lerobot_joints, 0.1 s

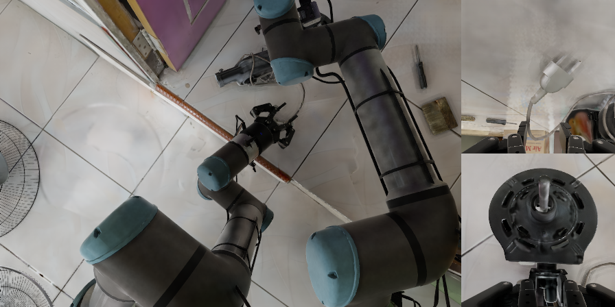R joints 104 -40 53 -104 -105 266, 775 -41 268, 9 -24 -97, -95 -31 -1, 28. L joints 52 -48 120 -223 -99 5, 595 -46 245, 59 -66 -47, 74 67 -1, 43. Camera 412 106 1130, 8 1 -100, 1 -100 -1
{"right_j1.pos": 104.4, "right_j2.pos": -39.6, "right_j3.pos": 52.5, "right_j4.pos": -104.4, "right_j5.pos": -104.9, "right_j6.pos": 266.0, "right_grip.pos": 32, "left_j1.pos": 51.7, "left_j2.pos": -48.4, "left_j3.pos": 120.1, "left_j4.pos": -223.3, "left_j5.pos": -99.0, "left_j6.pos": 4.7, "left_grip.pos": 49}

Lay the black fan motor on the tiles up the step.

{"right_j1.pos": 104.4, "right_j2.pos": -39.5, "right_j3.pos": 52.6, "right_j4.pos": -104.1, "right_j5.pos": -104.8, "right_j6.pos": 266.0, "right_grip.pos": 0, "left_j1.pos": 51.7, "left_j2.pos": -48.4, "left_j3.pos": 120.0, "left_j4.pos": -223.3, "left_j5.pos": -99.0, "left_j6.pos": 4.8, "left_grip.pos": 49}
